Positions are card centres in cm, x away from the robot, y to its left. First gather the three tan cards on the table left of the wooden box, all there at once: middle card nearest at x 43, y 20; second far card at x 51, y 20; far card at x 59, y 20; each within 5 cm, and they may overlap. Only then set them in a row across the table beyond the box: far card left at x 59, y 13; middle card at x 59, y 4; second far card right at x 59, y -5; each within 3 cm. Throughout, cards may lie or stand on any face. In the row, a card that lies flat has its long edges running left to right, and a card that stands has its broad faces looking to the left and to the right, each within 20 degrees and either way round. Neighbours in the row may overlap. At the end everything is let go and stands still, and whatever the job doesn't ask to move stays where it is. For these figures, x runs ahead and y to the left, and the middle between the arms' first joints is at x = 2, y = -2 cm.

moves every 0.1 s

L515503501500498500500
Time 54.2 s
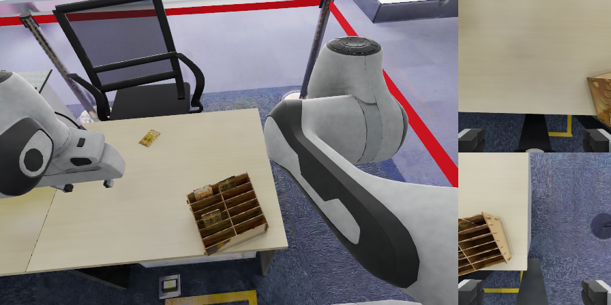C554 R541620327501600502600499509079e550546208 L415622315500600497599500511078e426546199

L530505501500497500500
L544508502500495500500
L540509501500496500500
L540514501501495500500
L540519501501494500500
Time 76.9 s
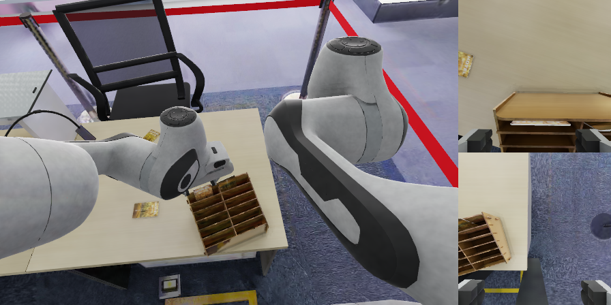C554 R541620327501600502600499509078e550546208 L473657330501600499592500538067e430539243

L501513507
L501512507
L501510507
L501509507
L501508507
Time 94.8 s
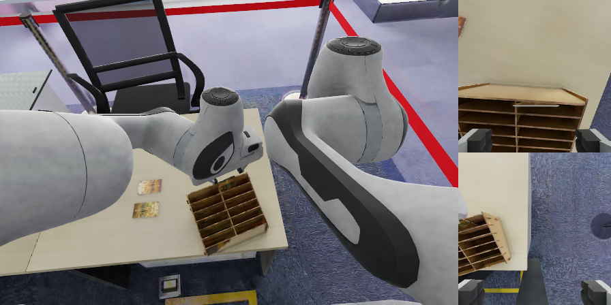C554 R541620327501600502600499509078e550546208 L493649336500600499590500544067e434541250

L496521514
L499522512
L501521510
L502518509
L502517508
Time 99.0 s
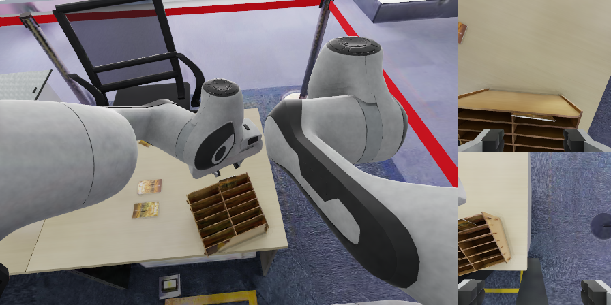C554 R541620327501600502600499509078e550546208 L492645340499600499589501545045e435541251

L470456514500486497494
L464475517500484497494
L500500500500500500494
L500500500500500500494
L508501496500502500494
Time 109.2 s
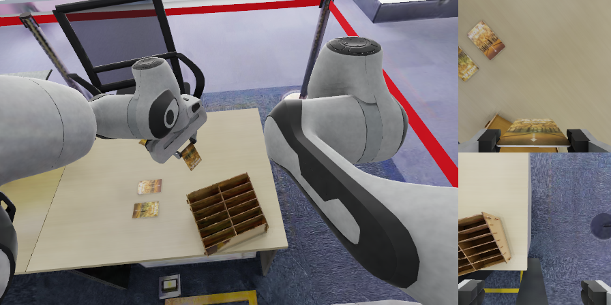C554 R541620327501600502600499509078e550546208 L461649360511599495557497582053e430543259

L473521523500480498500
L472523524500478498500
L476521521500480499500
L474523522500479499500
L473525523500478499500
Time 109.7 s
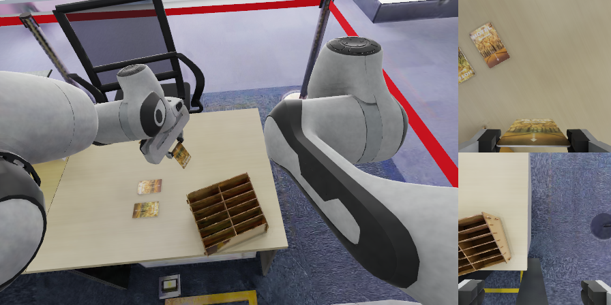C554 R541620327501600502600499509078e550546208 L451656366515599496539498592053e430546266

L476522521500480499500
L474526521500479499500
L473528522500478499500
L476526519500480499500
L476530518500480499500
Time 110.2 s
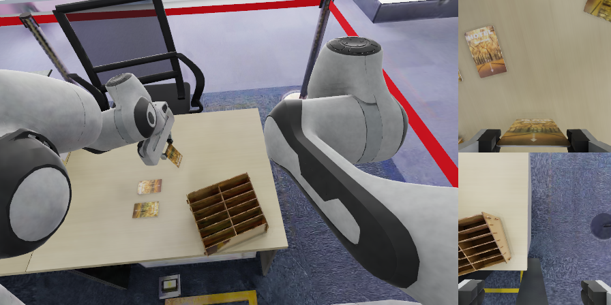C554 R541620327501600502600499509078e550546208 L441666373519598498513500599053e430551275

L476533518500478499500
L479530515500480500500
L473527511500485501500
L467524508501489503500
L461522505501492506500
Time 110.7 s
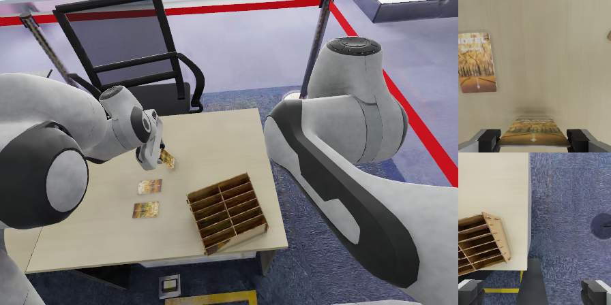C554 R541620327501600502600499509078e550546208 L433676376521598499496502600053e429555282

L457522503501495509500
L469515502501497508500
L473520501501499510500
L475524501501499511500
L475527500501499511500
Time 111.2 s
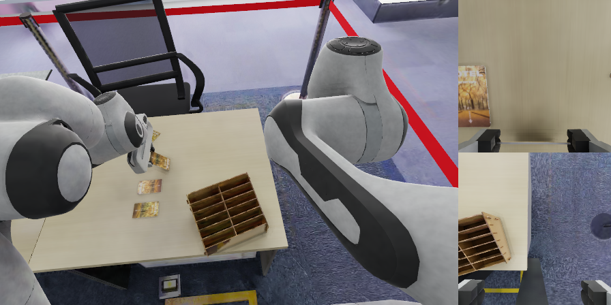C554 R541620327501600502600499509078e550546208 L421682376515599500493501600053e428558286

L480523500500499510500
L485523500500499509500
L489521500500499509500
L491520501500499509500
L493518501500499508500
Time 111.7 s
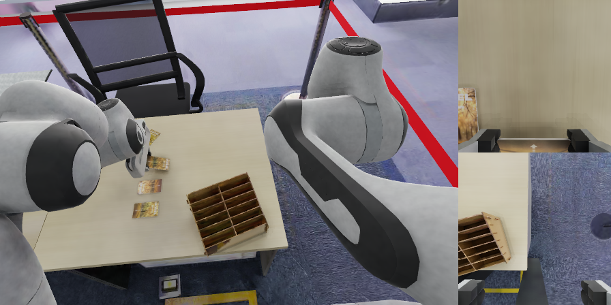C554 R541620327501600502600499509078e550546208 L417688376510600500493501600053e428561289

L494517501501499508500
L495516501501499508500
L495515501501499508500
L495514501501499508500
L496511501501499507500
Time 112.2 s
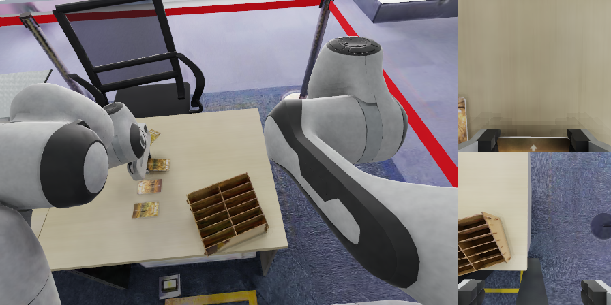C554 R541620327501600502600499509078e550546208 L415692376506600499493501600053e429563291

L496508501501499506500
L497506502501499506500
L497504502501499505500
L497504501501499505500
L497504501501499505500
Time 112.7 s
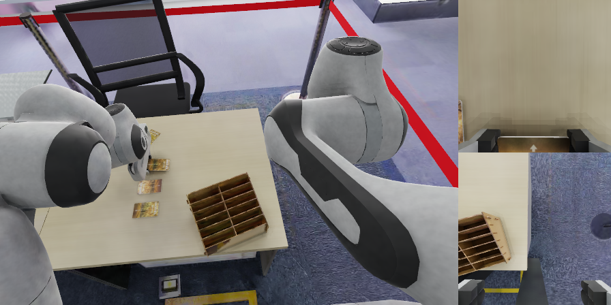C554 R541620327501600502600499509078e550546208 L415693376504600499493501600053e430564292

L497504501501499505500
L498503501501499503500
L498502500
hold
hold
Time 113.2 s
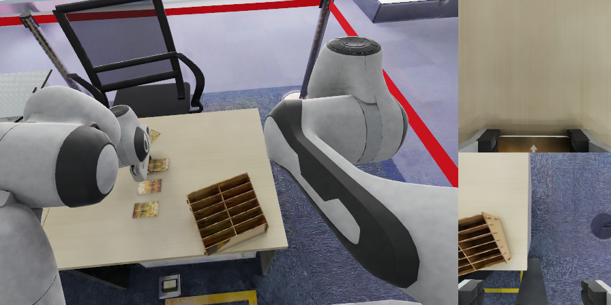C554 R541620327501600502600499509078e550546208 L415695376500600500492500600053e431565292

L499498499
L500497499
L500498499
L501498499
L501498499
L501498499
L501498499500500500514
L501498499500500500514
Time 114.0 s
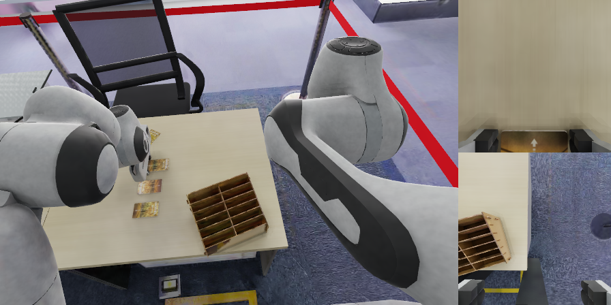C554 R541620327501600502600499509078e550546208 L414695376500600500491500600057e431565292

L501498499500500500509
L501498499
L501498499
L501498499
L501498499
L501498499
L501498499
L501498499
L501498499
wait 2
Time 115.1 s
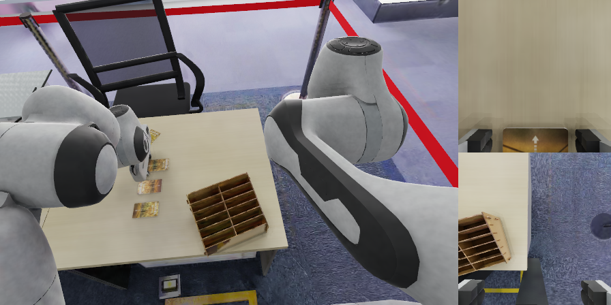C554 R541620327501600502600499509078e550546208 L415694376500600500491500600067e431564292

hold
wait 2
L504483501
L509465502
L514465501499500499505
L517470500499500499505
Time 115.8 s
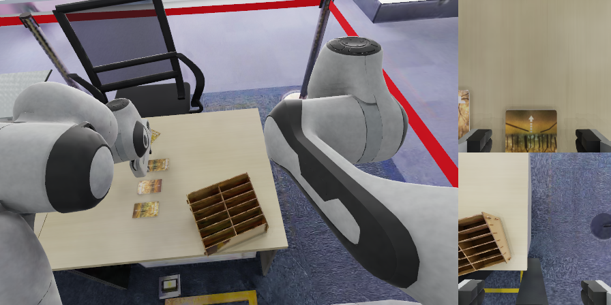C554 R541620327501600502600499509078e550546208 L416688377500600501492499600067e432562289

L516482497
L512492496
L510498497
L508499498
L508498499
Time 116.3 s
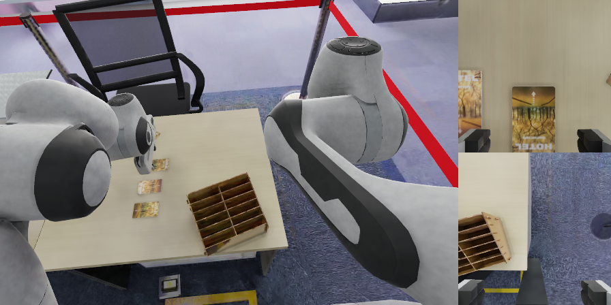C554 R541620327501600502600499509078e550546208 L422683377500600502492498600070e433559286

L508497500
L506497500
L503497500
L500498500
L499498499
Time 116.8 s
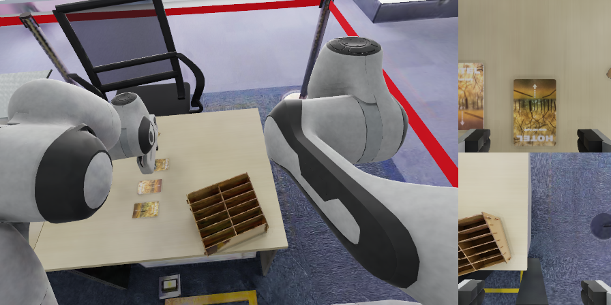C554 R541620327501600502600499509078e550546208 L424683377500600501492499600070e434559286

hold
hold
L501499502
L501500502
L501501502
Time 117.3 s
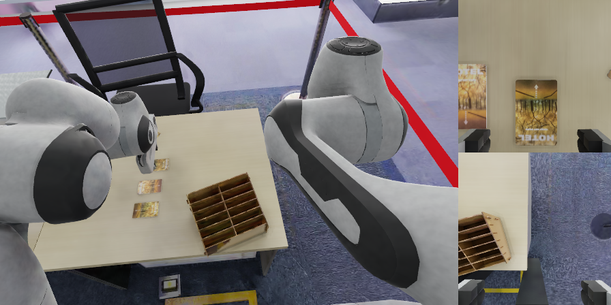C554 R541620327501600502600499509078e550546208 L424682377501600500491500600070e434558285

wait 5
L498512502
L497520502
L497526502
L496527504
L498521506
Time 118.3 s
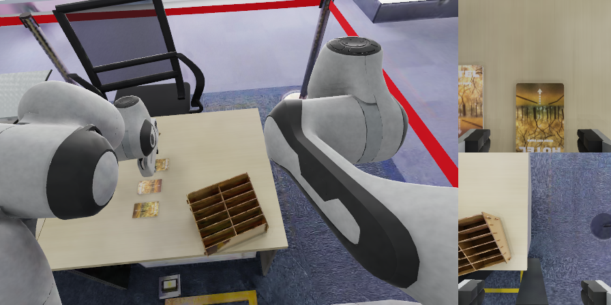C554 R541620327501600502600499509078e550546208 L423687376499600498492502600070e435561288

L499518506
L500515506502500498500
L501514506503500497500
L501514506503500497500
L500514505503501497500
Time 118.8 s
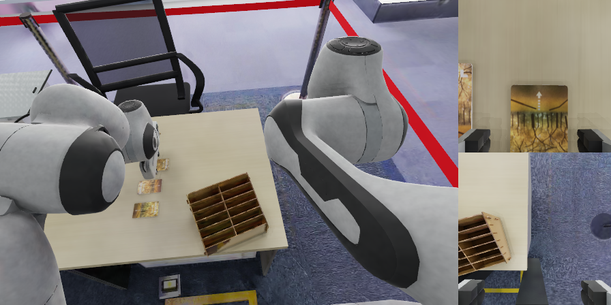C554 R541620327501600502600499509078e550546208 L423691376499600498491502600070e435563290

L500513505502501498500
L500511505502501498500
L500510506503501498500
L500509505503501497500
L501508505503501497500
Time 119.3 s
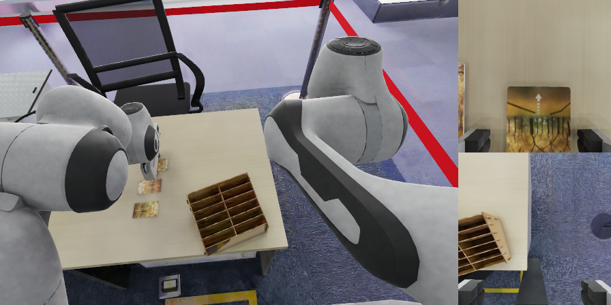C554 R541620327501600502600499509078e550546208 L423694376498600498491502600070e435564291

L501507504502501497500
L500506505502501497500
L500506505503501497500
L500506504503501497500
L500505504502502498500
L500505503
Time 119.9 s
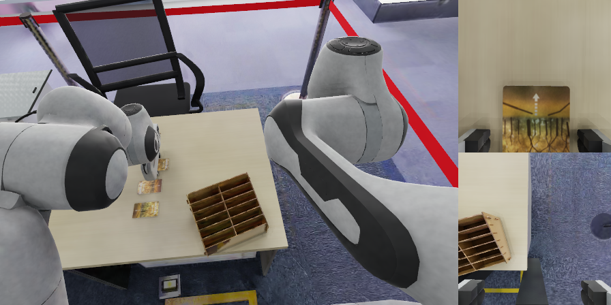C554 R541620327501600502600499509078e550546208 L423695377500600499491501600070e435565292

L500503502
L500502502
L501502502
L501502502
L501502501
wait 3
L500501500501500500495
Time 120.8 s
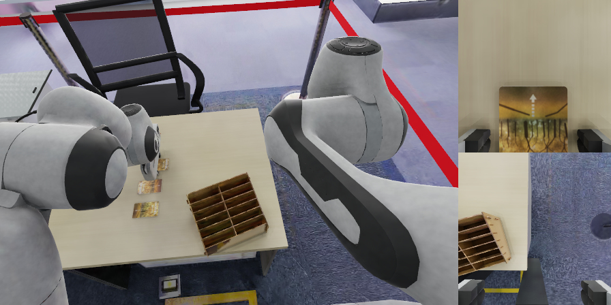C554 R541620327501600502600499509078e550546208 L423695377500600500492500600069e435565292

L500501500500500500495
L500501500500500500495
L500501499500500500495
L500501499500500500495
L500501499500500500495
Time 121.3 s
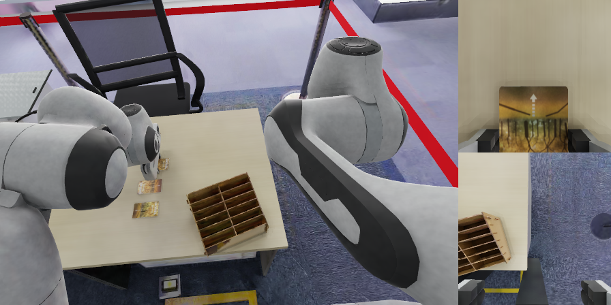C554 R541620327501600502600499509078e550546208 L423695378500600500492500600054e434565292

L500501499500500500495
L500501498500500500495
L500501499500500500495
L500501499500500500495
L500501499500500500495
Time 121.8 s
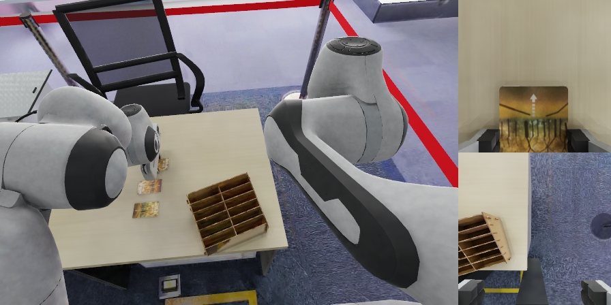C554 R541620327501600502600499509078e550546208 L423695377500600500492500600053e434565292

L500501499500500500495
L500501499500500500508
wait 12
L500490499
L500479499
L508475499
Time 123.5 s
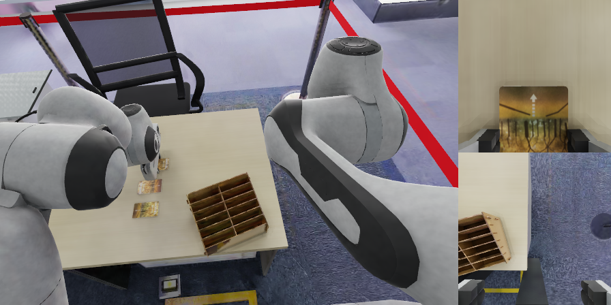C554 R541620327501600502600499509078e550546208 L423695378501600500492500600053e434565292

L516471499
L525474497
L529478495
L523482494
L518488493498497501500
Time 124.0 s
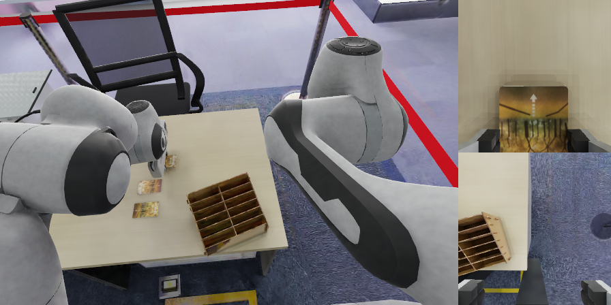C554 R541620327501600502600499509078e550546208 L431692379501600502494498600053e437564291

L513492493498497501500
L511494493498497501500
L510496494498498501500
L507495494498498501500
L504497495498498501500
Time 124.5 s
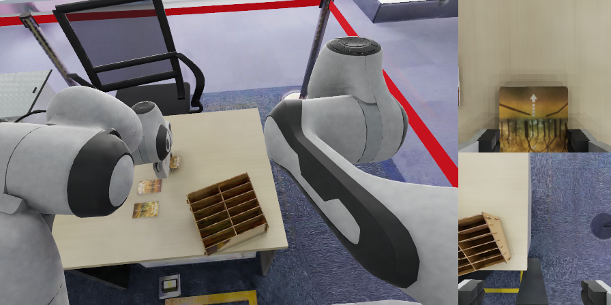C554 R541620327501600502600499509078e550546208 L435693378502600501494499600053e438564290

L502499496499497501500
L501498497499497501500
L501498498499497501500
L501497499500497501500
L501497500
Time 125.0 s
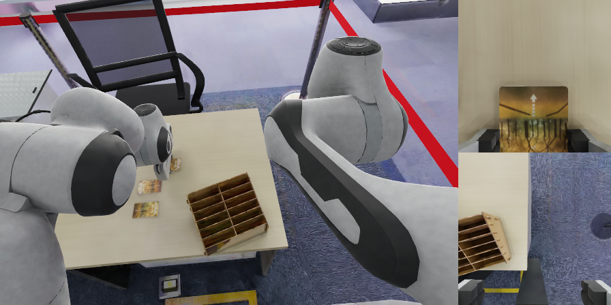C554 R541620327501600502600499509078e550546208 L435695377502600500494500600053e438565291

L502496500
L502495500
L502495500
L501495500
L501495500
L501495500
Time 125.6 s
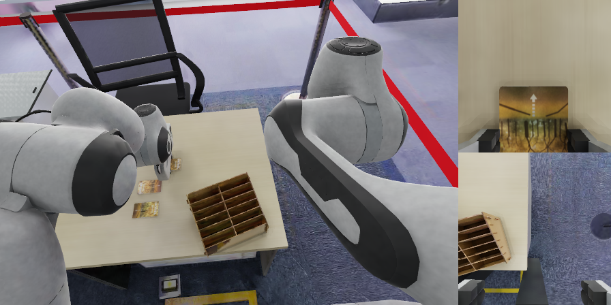C554 R541620327501600502600499509078e550546208 L435695377501600500492500600053e439565291

L501495500
L501495500
L500495500
L499495500
L498496500
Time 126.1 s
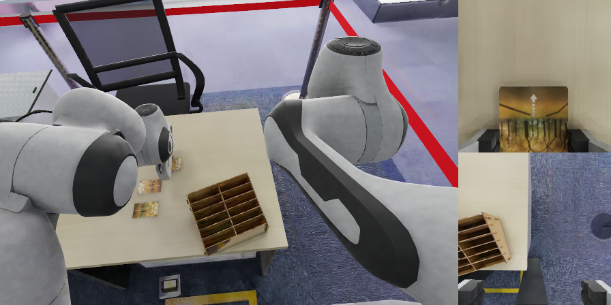C554 R541620327501600502600499509078e550546208 L436695377501600500491500600053e439565291

L498496499
L498497499
L499499498
L499500497
L500500497
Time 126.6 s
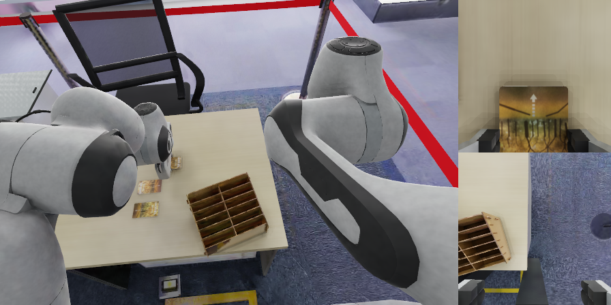C554 R541620327501600502600499509078e550546208 L435694378501600501491499600053e439565291

L500500497
L500500497
L500500498
hold
hold
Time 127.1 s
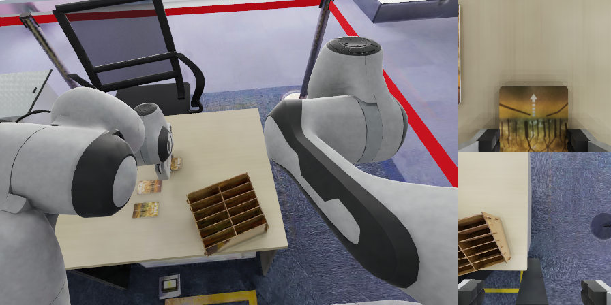C554 R541620327501600502600499509078e550546208 L435694377501600501491500600053e439565291

hold
hold
hold
L500500500500500500514
L500500500500500500514
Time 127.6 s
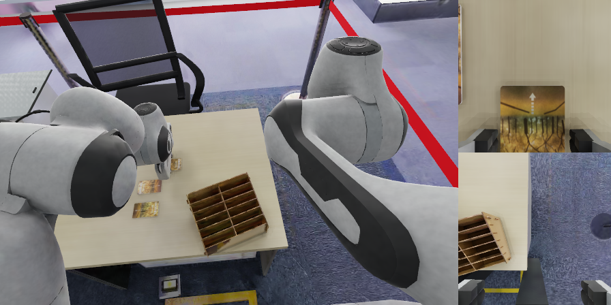C554 R541620327501600502600499509078e550546208 L435694377501600500491500600062e439564291

L500500500500500500509
hold
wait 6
L493484489
L486467479
L480464468500500500504
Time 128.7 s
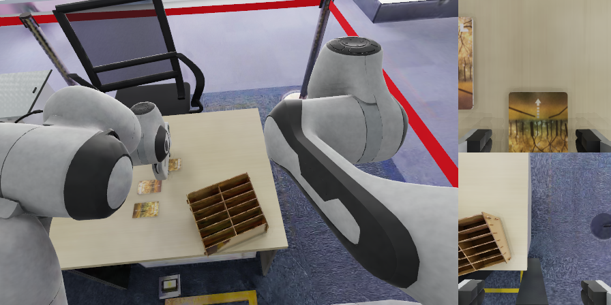C554 R541620327501600502600499509078e550546208 L434692376500600500492500600067e438563289

L477466461
L479474459
L485485466
L488493471
L490498477
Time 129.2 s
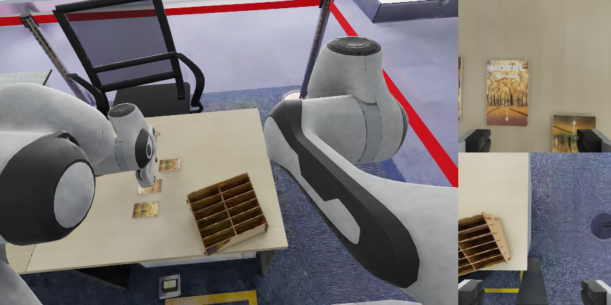C554 R541620327501600502600499509078e550546208 L426682362501600498489502599069e433553278

L489501482502503500500
L489501486502503500500
L490501489502503500500
L491500492503503500500
L492499494503503500500
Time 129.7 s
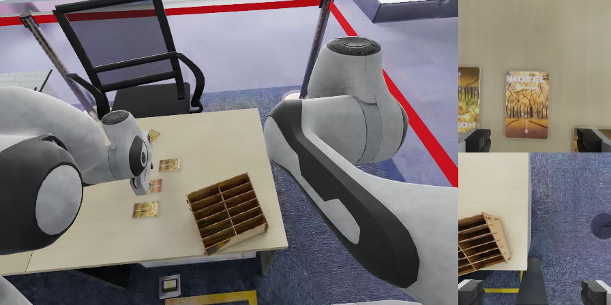C554 R541620327501600502600499509078e550546208 L423683357500600498489502599069e432551275

L492499494503503500500
L492499494503503500500
L492499495503503500500
L493499498503503500500
L494499501503503500500
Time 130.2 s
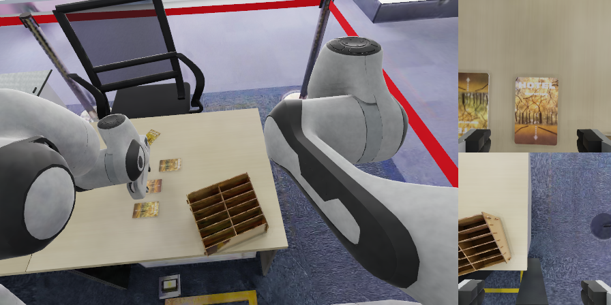C554 R541620327501600502600499509078e550546208 L421683353500600498489502599069e431550273

L496499503503503500500
L496500504502503500500
L496500503502503500500
L497500502
hold
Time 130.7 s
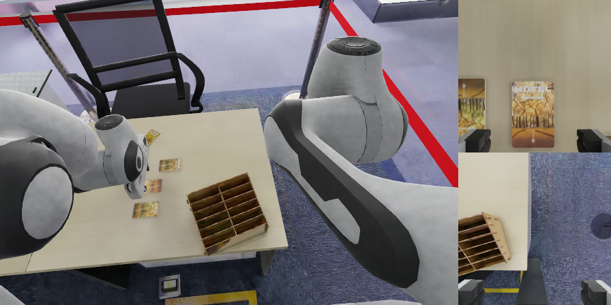C554 R541620327501600502600499509078e550546208 L420683354500600500491500600069e431549273

hold
L502501500
L503501500
L502501500
hold
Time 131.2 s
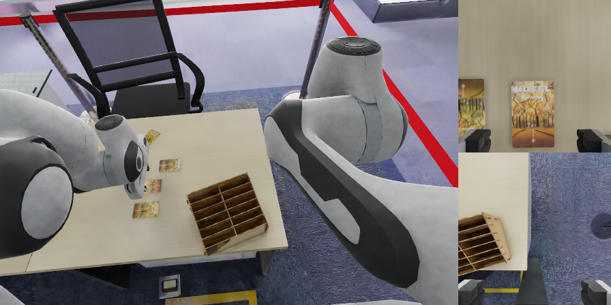C554 R541620327501600502600499509078e550546208 L420683354500600500492500600069e430549273

hold
hold
L499510500
L499518500
L499524499500499500500
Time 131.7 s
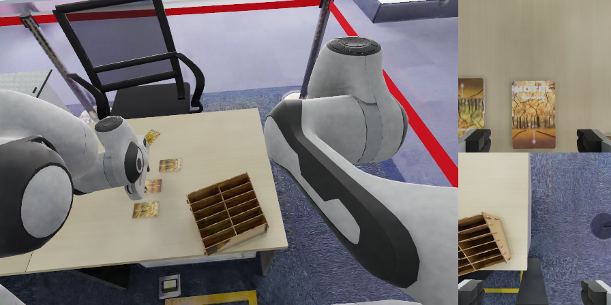C554 R541620327501600502600499509078e550546208 L420684354501600501492499600069e430550274

L498527500
L498526502
L498523503
L499519504
L499516505
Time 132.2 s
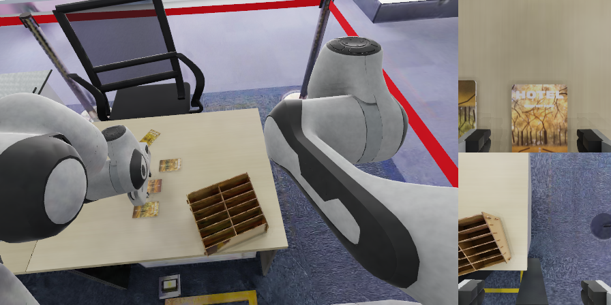C554 R541620327501600502600499509078e550546208 L420690352501600501491499600069e431553278

L499514506
L499513507
L499512507
L499511508
L499510508
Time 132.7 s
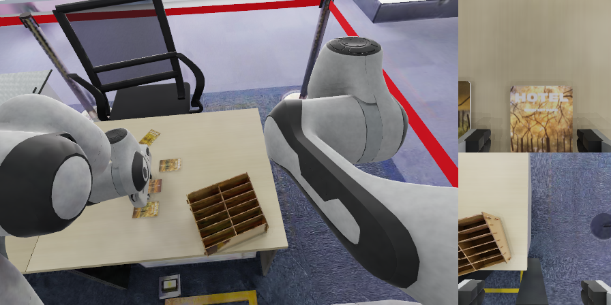C554 R541620327501600502600499509078e550546208 L420693352501600501491499600069e431554280

L500509508
L500509507
L500508507
L499508507
L499507507
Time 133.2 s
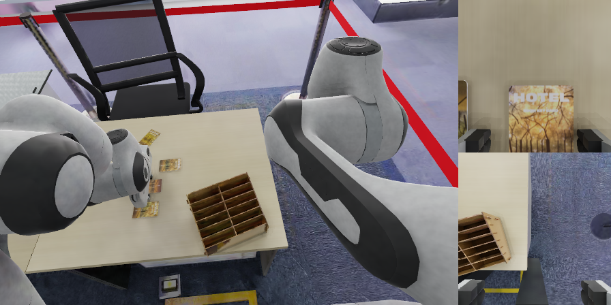C554 R541620327501600502600499509078e550546208 L420694352501600501491499600069e431554281

L499507507
L499506507
L499506507
L500506506
L500505504
L500503502
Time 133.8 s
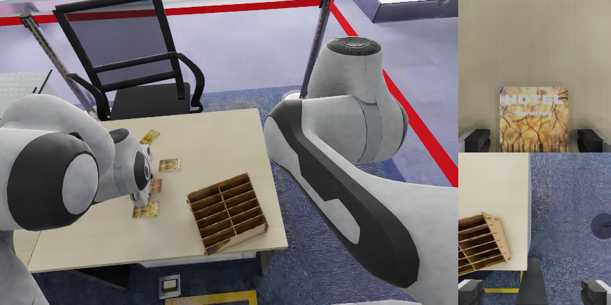C554 R541620327501600502600499509078e550546208 L420695354500600501491499600070e432556282

L500502501
L500502501
L500502501
L500502501
L500502501
L500502501
L500502501
L500502501
L500502501
L500502501
L500502501499500500495
L500502501499500500495
L500502501499500500495
L500502501500500500495
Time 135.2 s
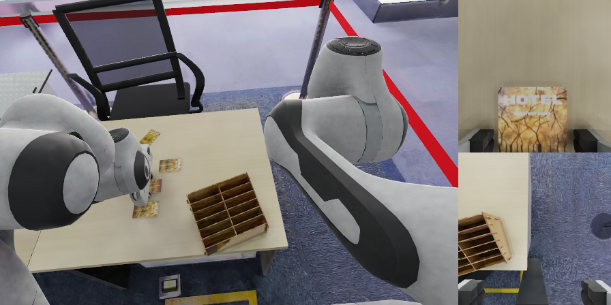C554 R541620327501600502600499509078e550546208 L420695354501600500491500600064e432556282

L500502500500500500495
L500502501500500500495
L500502499500500500495
L501502498500500500495
L500501499500500500495
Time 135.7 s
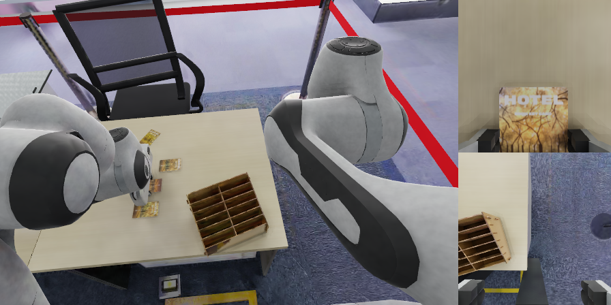C554 R541620327501600502600499509078e550546208 L420695354501600500491500600053e432556283

L500501498500500500495
L500501498500500500495
L500501498500500500508
L500501498
L500501498
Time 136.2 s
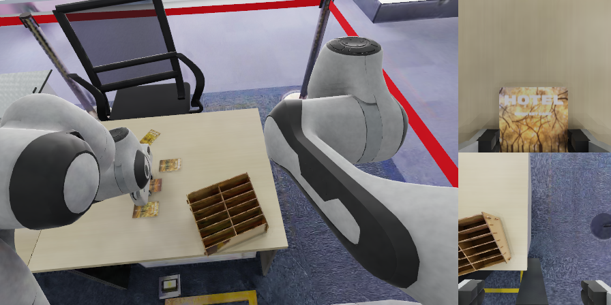C554 R541620327501600502600499509078e550546208 L420695354501600500491500600053e432556282

L500501498
L500501498
L500501498
L500501498
L500501498
L500501498
L500501498
L500501498
L500501498
L500501498
L500501498
L500490498
L500478498
L513472503
L525466508
L536462511
L530468508
L532474508
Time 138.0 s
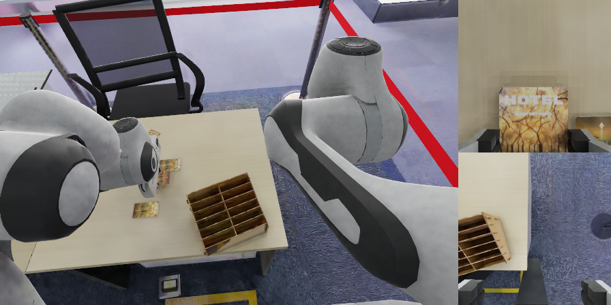C554 R541620327501600502600499509078e550546208 L429689359502600502493498600053e434554279

L532479509498498501500
L536481512498498501500
L529483510498498502500
L531486512498498502500
L533490513498498502500
